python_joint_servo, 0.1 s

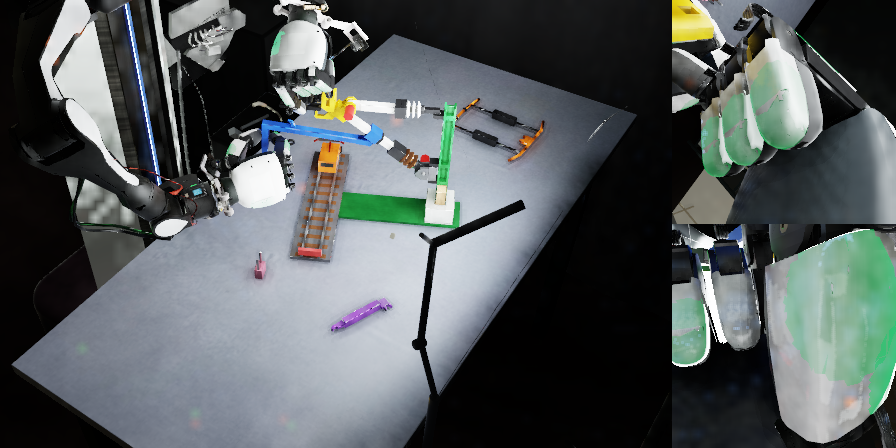R joints -61 -72 57 -5 69 5, 255 4 158, -38 81 44, -89 -45 6, 12, tips 34 90 71, 35 53 75, 22 75 8, 38 73 -4, 53 71 -16. L joints -11 -52 34 -7 34 85, 321 32 236, -24 -8 -97, 40 -92 -2, 12, tips 28 -92 77, 26 -53 78, 19 -74 16, 36 -73 4, 52 -73 -7. Camera 999 -866 1044, -40 59 -70, 83 56 0
right.servo_j([-1.062, -1.252, 0.988, -0.088, 1.207, 0.092])
right.gripper.move(0.012)
right.move_thumb(0.034, 0.090, 0.071)
right.move_index(0.035, 0.053, 0.075)
right.move_middle(0.022, 0.075, 0.008)
right.move_ring(0.038, 0.073, -0.004)
right.move_little(0.053, 0.071, -0.016)
left.servo_j([-0.199, -0.913, 0.599, -0.130, 0.587, 1.487])
left.gripper.move(0.012)
left.move_thumb(0.028, -0.092, 0.077)
left.move_index(0.026, -0.053, 0.078)
left.move_middle(0.019, -0.074, 0.016)
left.move_ring(0.036, -0.073, 0.004)
left.move_little(0.052, -0.073, -0.007)

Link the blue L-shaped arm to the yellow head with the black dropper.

right.gripper.move(0.000)
right.move_thumb(0.034, 0.091, 0.071)
left.servo_j([-0.197, -0.911, 0.599, -0.134, 0.585, 1.490])
left.gripper.move(0.002)
left.move_thumb(0.028, -0.093, 0.077)
